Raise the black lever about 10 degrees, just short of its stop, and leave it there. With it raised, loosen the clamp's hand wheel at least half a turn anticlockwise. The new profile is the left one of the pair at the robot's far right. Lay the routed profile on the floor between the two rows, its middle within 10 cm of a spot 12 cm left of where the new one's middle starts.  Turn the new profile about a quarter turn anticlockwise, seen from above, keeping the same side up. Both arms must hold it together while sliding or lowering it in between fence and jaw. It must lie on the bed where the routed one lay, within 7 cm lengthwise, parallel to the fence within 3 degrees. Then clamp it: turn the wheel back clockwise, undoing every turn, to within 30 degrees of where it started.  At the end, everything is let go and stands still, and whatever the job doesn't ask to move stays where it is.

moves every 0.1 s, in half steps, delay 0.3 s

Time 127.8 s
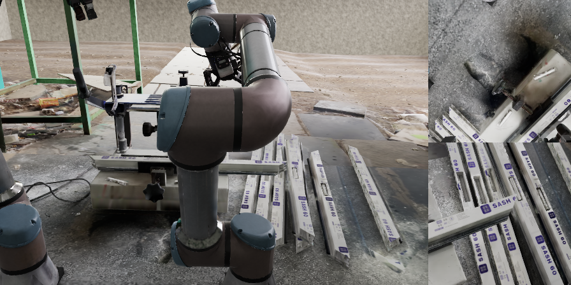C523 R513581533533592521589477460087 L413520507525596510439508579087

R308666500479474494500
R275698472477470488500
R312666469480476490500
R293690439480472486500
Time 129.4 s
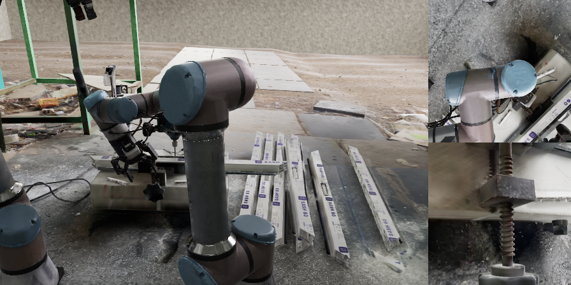C523 R444646518542590510591458498087 L413519507525596510439508579087

hold
hold
hold
hold
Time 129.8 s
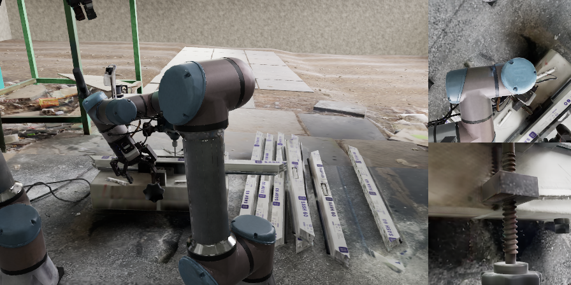C523 R443647517542590510591458499087 L413519507525596510439508579087

R499502502502500496500
R499506502502498492500
R500518500504498479500
R500528500506496470500
R502534501507494459500
R504540500510492453500
R505536503508492457500
R510534503509492455500
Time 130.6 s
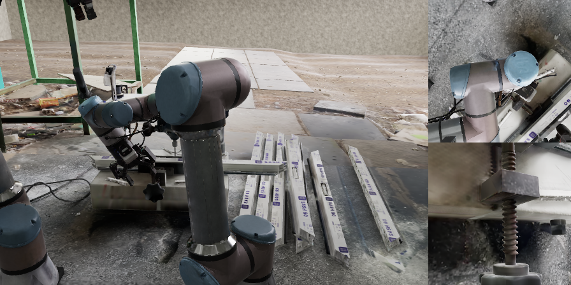C523 R444649517548587512587451499087 L413519507525596510439508579087

R512532504509492455500
R512528504507492459500
R513526504507492459500
R515524505504492460500
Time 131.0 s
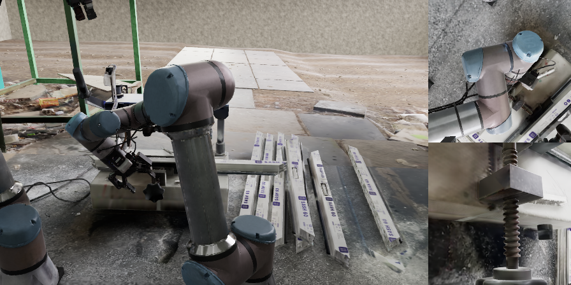C523 R445654517565574517575434499087 L413519507525596510439508579087

R515522505504492460500
R513516504504492469500
R513514504504492469500
R513512504504492470500
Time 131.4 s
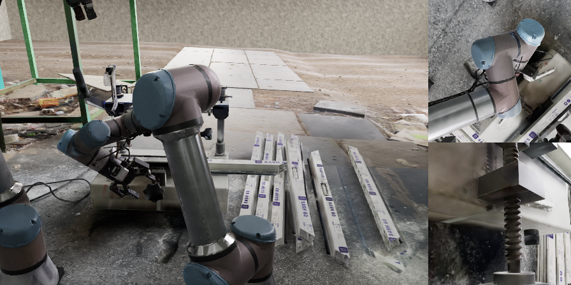C523 R447657518576561521563422499087 L413519507525596510439508579087

R513510504504492470500
R513510504504492470500
R512508504503494477500
R511506505503494477500
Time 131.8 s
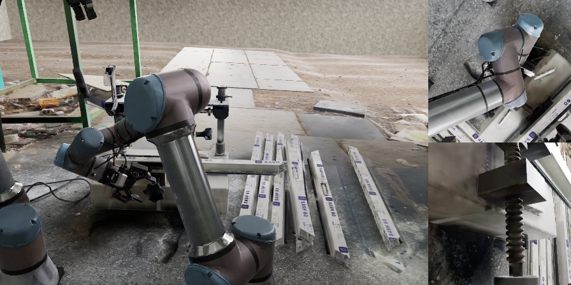C523 R449659518583550524552415500087 L413519507525596510439508579087

R511504505502494479500
R509504504502494479500
R509502504502496479500
R509502504501496480500
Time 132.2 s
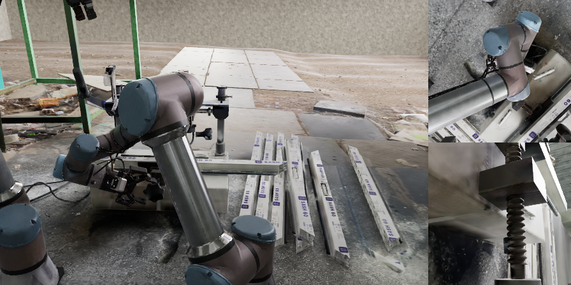C523 R450660519587541527543410500087 L413519507525596510439508579087

R507502504501496480500
R507502504502496483500
R507502504501496485500
R505500503501496485500
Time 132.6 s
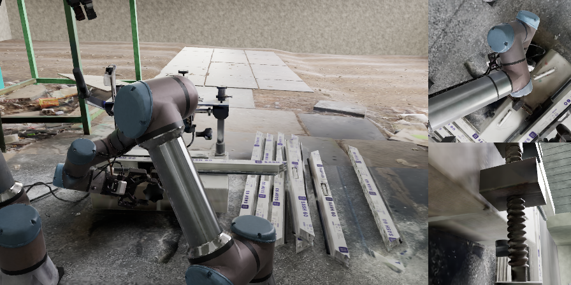C523 R451660519590533529535406500087 L413519507525596510439508579087

R505500503500496482500
R505500503500496482500
R507500504500494482500
R507500504500494482500
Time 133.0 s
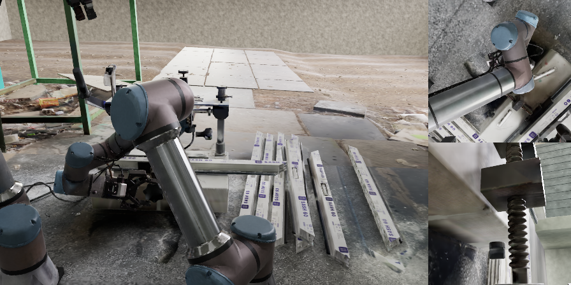C523 R452661520591527531528404500087 L413519507525596510439508579087

R507500504500494482500
R505500503501496485500
R504498502500494473500
R503496504501490462500
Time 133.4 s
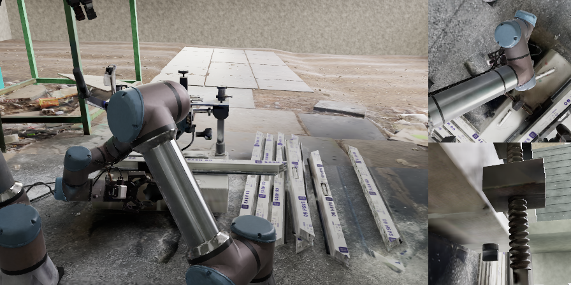C523 R453661520592521532522402501087 L413519507525596510439508579087

R501496503501488458500
R501496503501488458500
R499496502500492469500
R499498502499494479500
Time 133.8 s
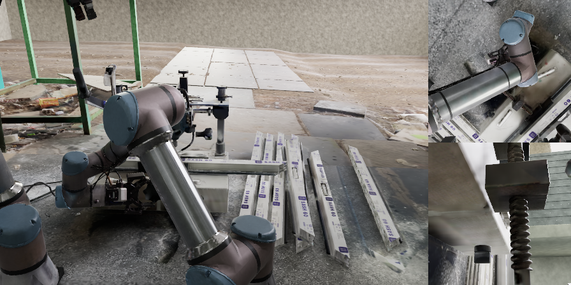C523 R454661520593509535509400501087 L413519507525596510439508579087

R499498502499496488500
hold
hold
hold
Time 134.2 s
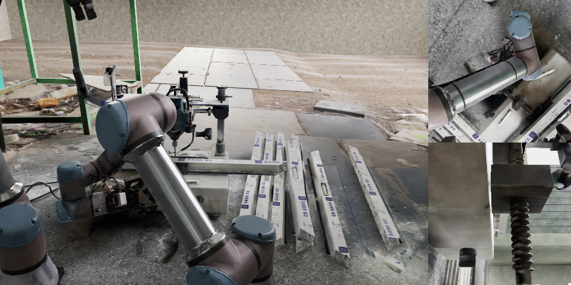C523 R454660520592497539497400501087 L413519507525596510439508579087

hold
hold
hold
R500496500
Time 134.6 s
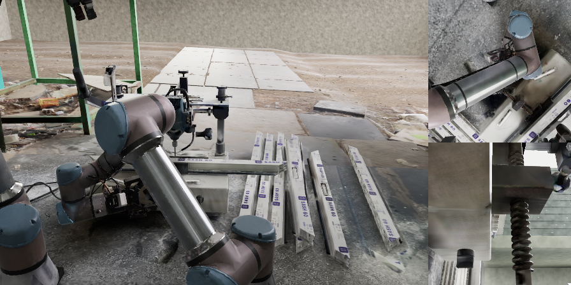C523 R454660521592496539495400501087 L413519507525596510439508579087

R500492500
R500492500
R500492500
R500492500
R500494500
R500496500501500503485
R500498500499500502485
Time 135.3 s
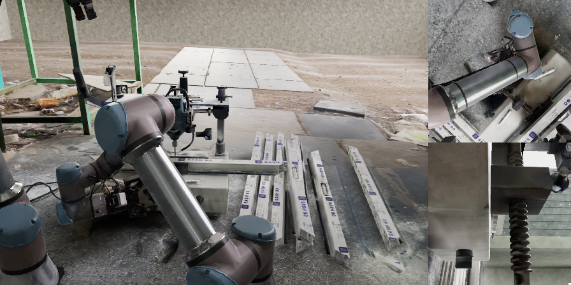C523 R454660521592496539495400501087 L413519507525596510439508579087

R500500500500500500485
hold
R500500500500500500500
R500500500
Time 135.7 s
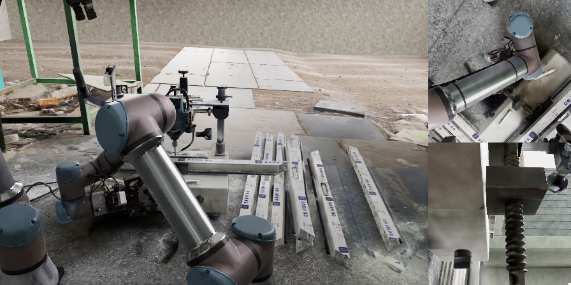C523 R454659521592497539496400501075 L413519507525596510439508579087

R499510497
R499512497
R499514497
R501514498
R501512498
R505504503
R509494504
R512486508
R512476508
R508476506
R501486503
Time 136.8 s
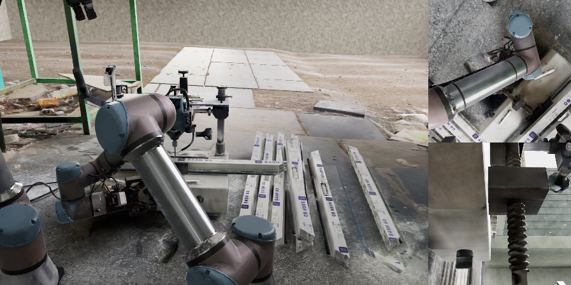C523 R454659521592497539496400501073 L413519507525596510439508579087

R500496500
R500494500500500500514
R500494500500500500514
R500496500500500500514
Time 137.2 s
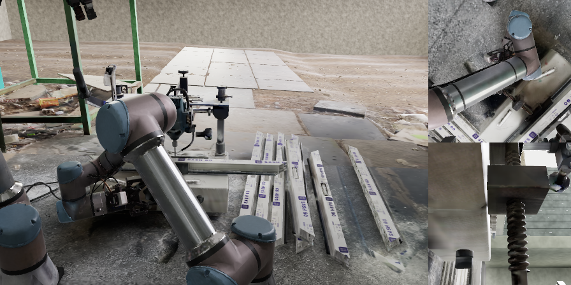C523 R455659521592497539496400501073 L413519507525596510439508579087

R500496500500500500514
hold
hold
hold
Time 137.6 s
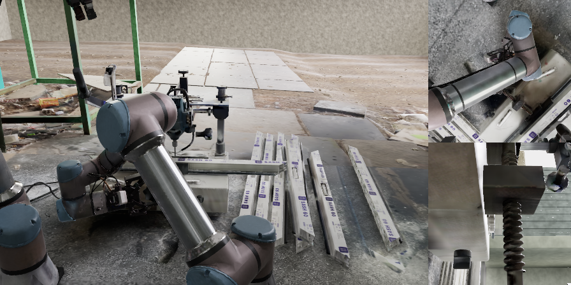C523 R455658521592497539497400501087 L413519507525596510439508579087

hold
hold
R498506499
R496506498499500497500
R496504498
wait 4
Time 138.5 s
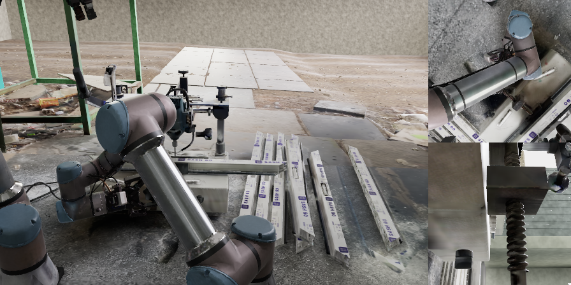C523 R454659521592497539496400501087 L413519507525596510439508579087

R500498500500502500485
R500498500500502500485
R502500501500500500485
hold
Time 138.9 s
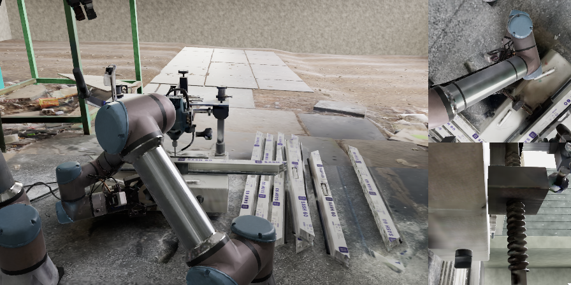C523 R454659521592496539495400501087 L413519507525596510439508579087

hold
R502500501
hold
hold
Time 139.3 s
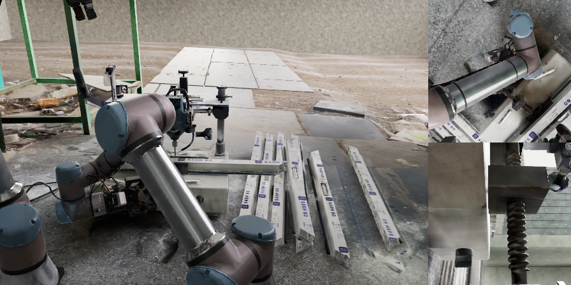C523 R454659520592496539496400501073 L413519507525596510439508579087

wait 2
R500502500501502503500
R500502500500502504500
R500502500502504510500
R498502499501504516500
R498504499502506523500
R498504499501508530500
R496506498502510537500
R496506498501510543500
R496506498500512545500
